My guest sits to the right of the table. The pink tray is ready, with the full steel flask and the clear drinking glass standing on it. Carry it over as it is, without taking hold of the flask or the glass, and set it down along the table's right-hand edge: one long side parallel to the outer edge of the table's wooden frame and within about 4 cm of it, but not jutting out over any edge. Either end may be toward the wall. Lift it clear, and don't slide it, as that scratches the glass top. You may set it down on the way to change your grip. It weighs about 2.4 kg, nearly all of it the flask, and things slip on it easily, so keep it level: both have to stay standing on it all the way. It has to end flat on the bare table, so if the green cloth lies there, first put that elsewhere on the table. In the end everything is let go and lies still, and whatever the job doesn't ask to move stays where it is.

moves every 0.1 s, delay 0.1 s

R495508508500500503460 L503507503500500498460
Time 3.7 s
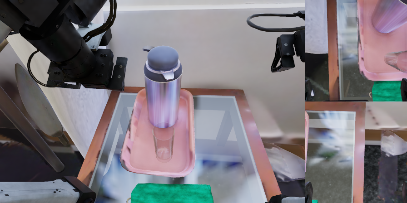C545 R580562337502588548600502493099 L468563327504589545599502489098

R490516516499500506460 L505513505501500496460
R484526524498499510460 L509524509502500494460
R480530530499500513473 L512527512504500491473
R485521524500500510483 L511517512505500491482
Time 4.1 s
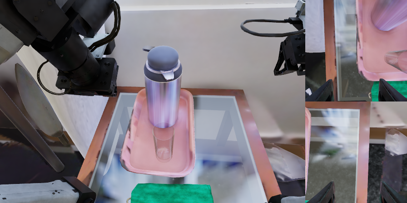C545 R577568341498589545600506494043 L469570328505590542599500489044

R482519523501501511500 L513517515507500489495
R480519524502501512500 L515520517508500488500
R482517519501500510500 L512517513506500491500
R480521521500501511500 L513518516506501489500
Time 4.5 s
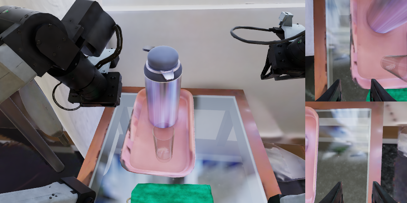C545 R573576347489590543599515494033 L471579329511589544599493489033

R478523524500501511500 L515521520507500487500
R481518519500501510500 L512519515506500489500
R480521521500501511500 L515518516506502488500
R479522522500501511500 L517518520507502485500
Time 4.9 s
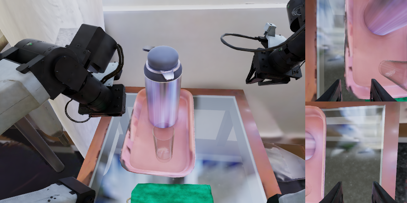C545 R568583352482589541597523493033 L473589332517588545599486490033

R481518518501501509500 L513515516506501488500
R479521520500501510500 L514517518506501487500
R478522522501501511500 L515516522507502486500
R481518518501501510500 L512513519506501488500
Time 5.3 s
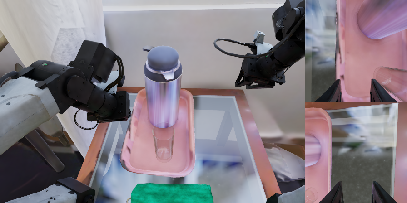C545 R563590357476588540595530492033 L475597335525585546597477491033

R479522519500501510500 L510514520506501488500
R477523521501501511500 L510515524507501487500
R480517518501501509500 L507513520506501489500
R478522519501501509500 L506515522506501489500
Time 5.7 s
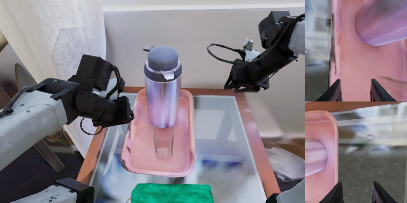C545 R557598362469587539593537491033 L476606339532582547594468493033

R477523521501501510500 L505514525507502488500
R473528523501501511500 L500521526507501487500
R472532524500501511500 L498523525507501487500
R473530523501502510500 L498518522510501486500
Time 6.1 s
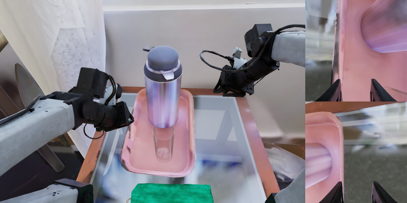C545 R551607367463585538590543490033 L474615344537579548591459496033

R475524522503502509500 L498512520511502487500
R480516517503502508500 L500504517511503489500
R483513515503501507500 L502499515511503491500
R485511513502501507500 L503497512510503493500
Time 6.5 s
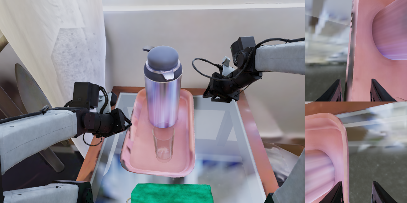C545 R545615371459582539587549488033 L472623347544574551587450498033

R485513510501500506500 L502499509509503494500
R486513507500500506500 L501499507507502495500
R487511505500500505500 L500499506506502496500
R489508504500500504500 L501497505506502496500
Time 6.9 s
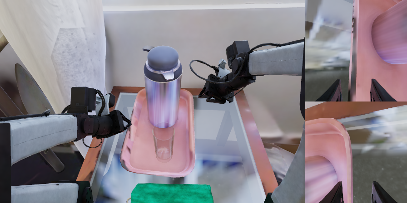C545 R542619374456580540585552488033 L471625349547570554584447495033

R490507503500500504500 L501497505505502497500
R490508503500499504500 L501498503504502497500
R490510502500499504500 L501499503504502497500
R490510501499499504500 L501499502504502497500
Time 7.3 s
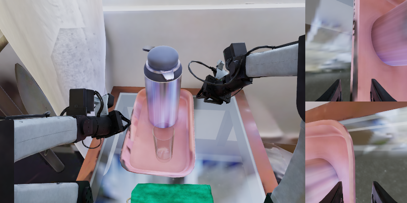C545 R540620376455579541584553488033 L471625349548568556583445494033

R492507500499499504500 L502499502503502498500
R493504500499499503500 L502497503503502498500
R494503500 L502496503503502499500
R495503499 L502496503503502499500
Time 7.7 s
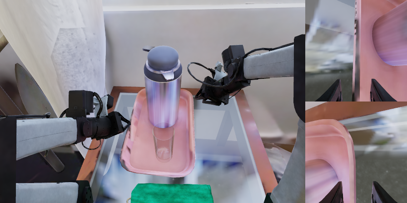C545 R539622376454579541583554488033 L471626349549567556583444494033

R495503499 L502496503503502499500
R495503499 L502497503503502499500
R497502499 L501498502
R498501500
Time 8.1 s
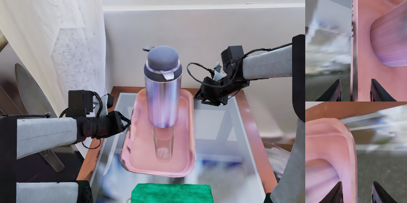C545 R538622376453578540582556488033 L471625350550565557582444492033

hold
hold
hold
hold
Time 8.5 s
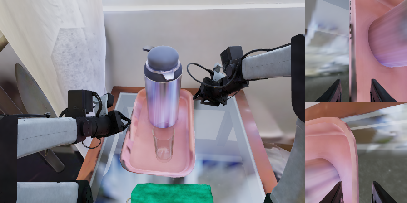C545 R538623376452578540582556488033 L471625350551565557582444490033

hold
R496506502 L503507503
R491512503 L506512508
R486520507 L511518514
R483525510 L514519520
R486525513 L515516524503498500500
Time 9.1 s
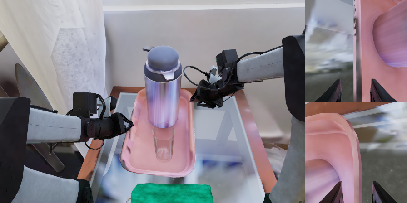C545 R535626376451578539582557489033 L472629351552566555582443491033

R489522515502503499500 L513513526504497500500
R494515516503503498500 L510505526505496500500
R497510515504503498500 L507507520502496501500
R500500500500500500500 L500500500500500500500
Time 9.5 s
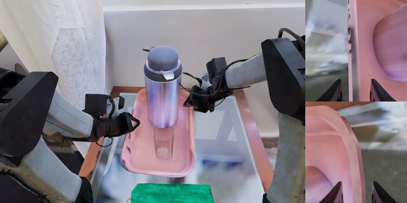C545 R529634379450578538581558489033 L478634357554564555581443487032

R500500500500500500500 L500500500
R501501498 L498501495
R501501498 L499501496
R501501498 L500501496
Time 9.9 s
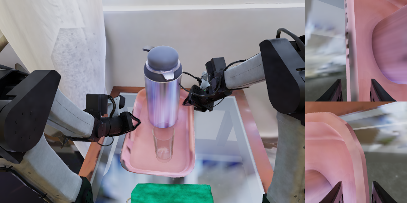C545 R529634380450577540581558490033 L478634358554563556581443486032

R504501500499501498491 L498502498497498501492
R507501502499503497491 L497502501496495502492
R506501502499503497471 L498501501496495502471
R506501502499502497476 L498500503497496502475
R504499502500501498492 L498499504499496502492
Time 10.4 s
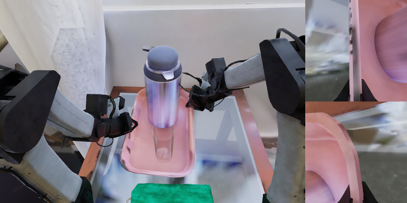C545 R530634380451578539581557488008 L478635357554564555581442489008

R503499502500501498494 L497499504499497502494
R503499502500501498493 L497499504499497502494
R504499502500501498493 L497499504499497502494
R503490505501501498493 L498491507500497502494
R503480507503501498493 L498483509502497502494
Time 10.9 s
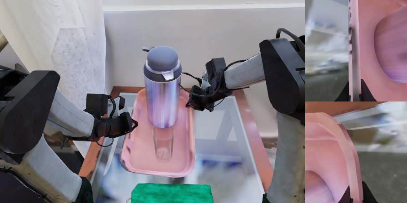C545 R530634380451578539581557488008 L478635357553565554581442490007

R503472510504502498493 L498474512505497501493
R503463512506502498493 L498466515508498500493
R504463513506502499493 L499466518510499499493
R505464515507503499493 L501468522512500499493
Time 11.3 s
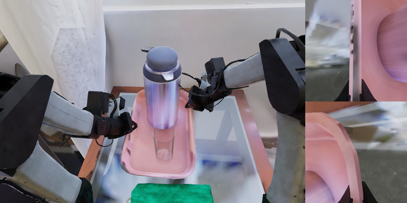C545 R529634378451579537582557489008 L477635354550570551583445495008

R506464517509503499493 L502469524514500498493
R505464517509503499493 L502469525514500498493
R505464517509503499493 L502469525514500498493
R505464517509503499493 L502469525514500498493
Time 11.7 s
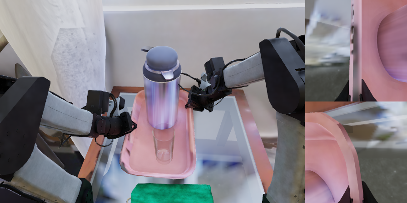C545 R529634378451579536582556488008 L477634354550571550583445496008

R505465517510503499493 L502470525515500498493
R504465518510502499493 L502471525515500498493
R502467519511502500493 L502472526516500498493
R501471520511501501493 L500473525515499499493
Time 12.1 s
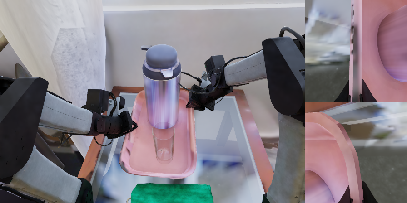C545 R530632378453581535583554487008 L478633354551570549582444495008

R500479517509501502493 L500478522514499500493
R499488512507501502493 L499484517511499500493
R499495508504501502493 L499489513508499500493
R499498505 L500492510506500499493
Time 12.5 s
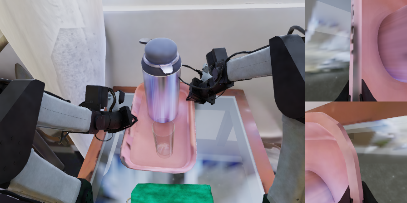C545 R530626381453578541583555490008 L478629358551567555583444491008

R500500503 L500493508505500499493
L500494507504500499493
R501502500 L500495505503500499493
R501504498 L501496504
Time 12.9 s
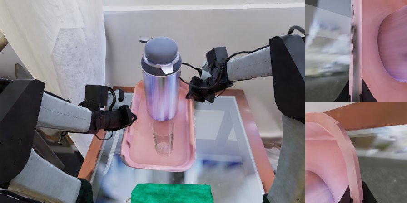C545 R529625383452576544583556493008 L478628359550565557583445490008

R501504498 L501497503
R501504498 L501497503
R504502496497501500493 L504495501501500499493
R508501494496501500493 L507493499500500498493
R516500492495501500493 L516491497499500498493
R525499490494501500493 L524490494498499498493
R535501488494500500493 L534492492497499498493
R541504487494500500493 L539495492497498498493
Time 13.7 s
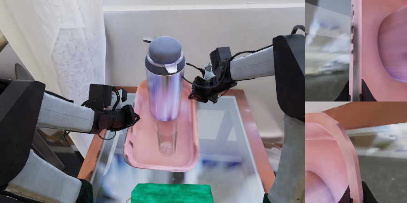C545 R533625382452577542582556491008 L481628358550566556583445491008

R545504488495500500493 L544496492
R547504490496499500493 L545497494
R537502492497500500493 L535498497
R538501495 L536499499501497499493
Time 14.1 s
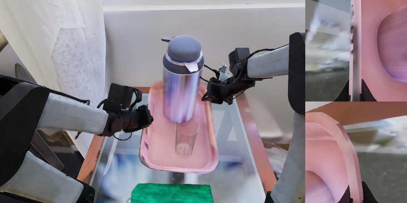C545 R546626379451578540582556489008 L495627355550568554583445492008

R539499497 L539498498502497499493
R535499499500498499493 L535498499502496499493
R537500499 L537499499502496500493
R537503499 L537501497501496500493
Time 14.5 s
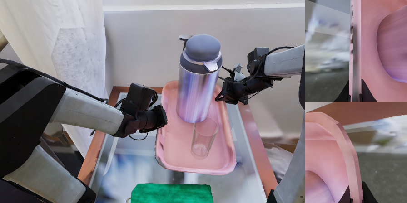C545 R559625378452578540582556489008 L507626355551567554583444491008

R530505499498497501493 L530503497500496501493
R530509498497497502493 L531505496500496502493
R530512497496496502493 L531507494499495502493
R529516497496496503493 L530509493499495502493
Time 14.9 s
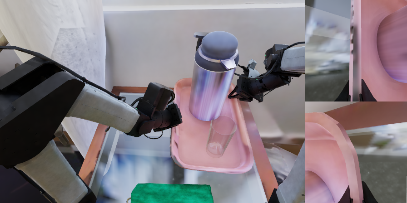C545 R570622378454578542583554489008 L518625355552565555582443490008

R528517496497497503493 L528511493499495503493
R518520496497497504493 L518514494500496503493
R510521498498497504493 L511516495500496503493
R502526499497497504493 L502520495500495503493
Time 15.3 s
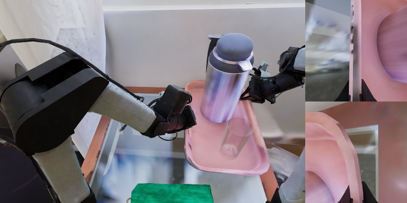C545 R580624377454579541584554489008 L528627354552566554581443491008

R497530499497497504493 L498524495500496504493
R495532498497497504493 L495525495499496504493
R494534496496497504493 L494527493499496504493
R493536493495497505493 L492528491498496504493
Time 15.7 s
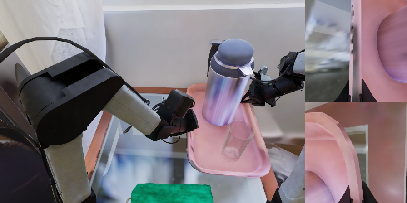C545 R582629377454580540584553489008 L530632354552566554581442492008

R492539490494497505493 L491529488497496504493
R490540487493498505493 L490529485495497504493
R489541484492498505493 L488530483494497505493
R488541483491497505493 L488532481493497505493
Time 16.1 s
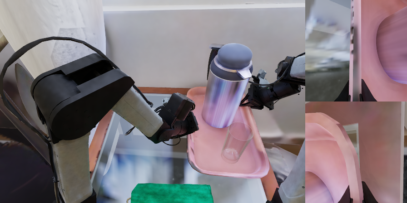C545 R582634377455580539584553487008 L530635354552566554581442493008

R487543481490497505493 L487535479492498506493
R486544479489496506521 L486537477491498507521
R485545476488496506521 L484539475490499508521
R486543474487495506516 L481539472490500510517
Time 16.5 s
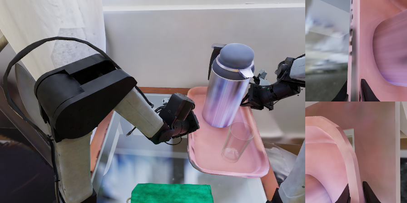C545 R584634380456579543584553487020 L532633356555562557577437494019

R481542466484494507500 L475545467488501515500
R482534460483493508500 L471538462489502515500
R485526457483492508500 L466531457489502516500
R491508454484491508500 L460518451490503516500
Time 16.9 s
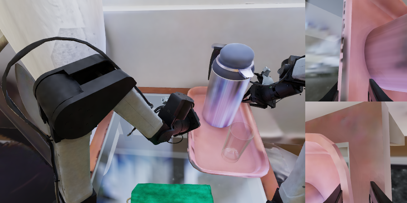C545 R586633381458578546584553486028 L532631356556559559575434495028

R498491453487491507500 L458508448491503517500
R500481455489491506506 L460504449493504517505
R495481456490490507507 L464508450493504517505
R480504459486488509530 L459549453486503525530
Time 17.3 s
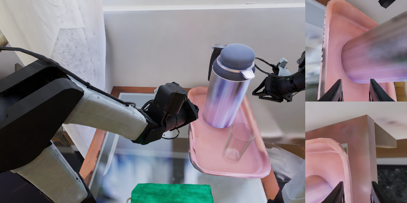C545 R596619379462577551585551486032 L530609353561545565567427487032

R470526461483488511527 L458584457480502532527
R465541463481488512514 L462598461478502534514
R465544465481488512500 L464596461478503533500
R466543467482489512500 L466592462479503532500
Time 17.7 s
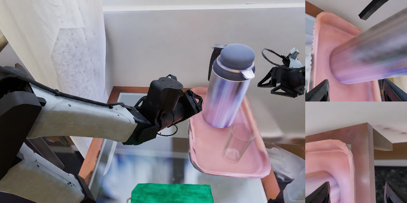C545 R598612377463577553586550488060 L528603351562541567565426486059

R467542468483489512500 L466591463479503531500
R469541470483490511500 L467583466481503529500
R474538473484492510500 L469567473484502525500
R485517478489494508500 L473538478489501519500
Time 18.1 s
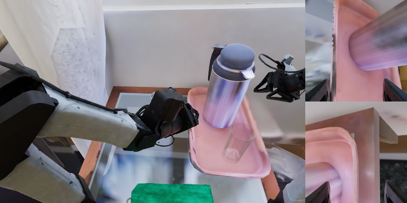C545 R594618373457578545584553490060 L524616346557555562574434490059

R497492484496497505500 L477515481494500514500
R501483490 L481508485495500511500
R503482495 L483507488496499508500
R505484498 L485513491495499508500
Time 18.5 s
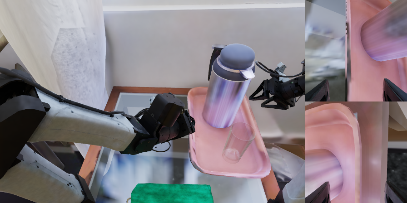C545 R590622369450578538582557491060 L522618343554559560579439490059

R505484499 L485516491494499509500
R505484500 L486516491494500509500
R505484500 L487515491494500508500
R505486500 L488513492494500507500
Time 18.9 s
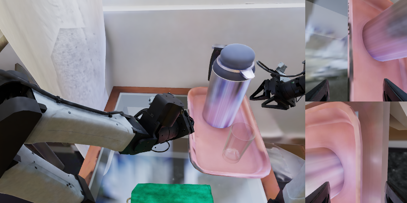C545 R590621369450578538582557491060 L521619342552561560580440491059

R503489500 L490511493495500506500
R501493500 L492510494496500505500
L494508496497500503500
L497505498
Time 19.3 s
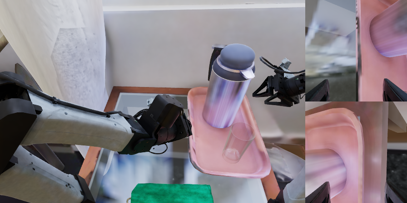C545 R591617369451578539582557491060 L518621341549565558582444493059

L498502499
hold
hold
hold
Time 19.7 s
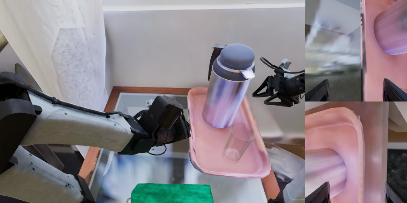C545 R591617369451578539582557491060 L518622340548566557583445493059

hold
L502499500
L502499500
hold
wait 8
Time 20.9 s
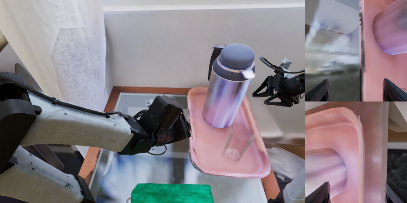C545 R591617369451578539582557491060 L518622340549566557583444493059

hold
hold
hold
hold
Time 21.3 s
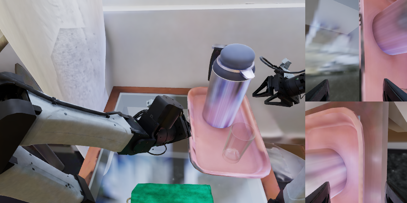C545 R591617369451578539582557491060 L518621340549566557583444493059

hold
hold
hold
hold
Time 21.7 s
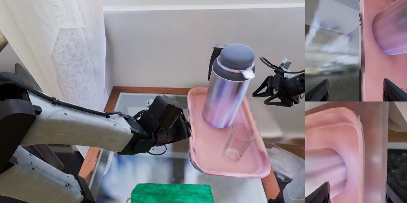C545 R591617369451578539582557491060 L518621340549566557583444493059

done
